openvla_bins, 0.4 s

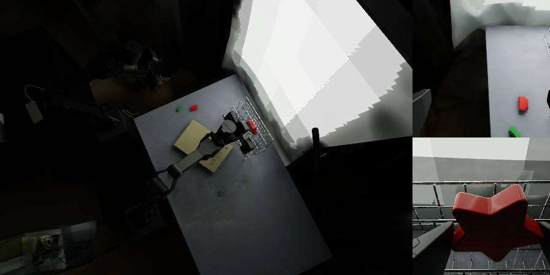R 197 -40 1091, 82 -29 49, 45 86 -24, 59. L -180 -281 1026, 70 -13 70, 41 88 -24, 86. Camera 1193, -1 -27 -96

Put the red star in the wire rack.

128 127 131 129 130 128 55 128 128 128 128 128 128 255
